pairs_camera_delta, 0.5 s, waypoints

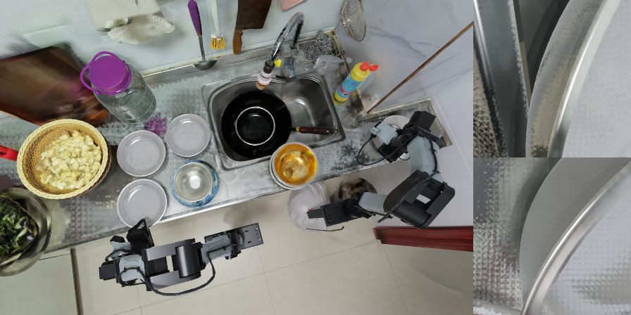R 579 -37 1051, 16 7 98, 69 -72 -6, 64. L -342 257 1019, -12 -49 86, -13 -85 -51, 46. Camera 1085, 0 -23 -97

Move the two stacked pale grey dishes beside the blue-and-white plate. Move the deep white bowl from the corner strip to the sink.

R: position x=+1 y=+1 z=+6 rotation rx=-0.2 ry=-0.2 rz=-0.1 grip=+1 | L: position x=+2 y=-6 z=+4 rotation rx=+0.4 ry=+0.7 rz=+0.6 grip=-1
